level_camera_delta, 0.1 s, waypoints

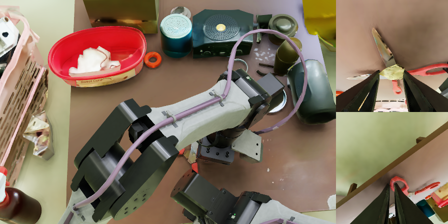R 43 817 168, -19 93 32, -85 -32 42, 9. L 56 806 287, -21 98 2, -17 -2 -99, 45. Camera 833, -3 91 42, 100 4 0

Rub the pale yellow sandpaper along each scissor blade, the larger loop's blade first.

R500500500499499499491 L504507499501507499489
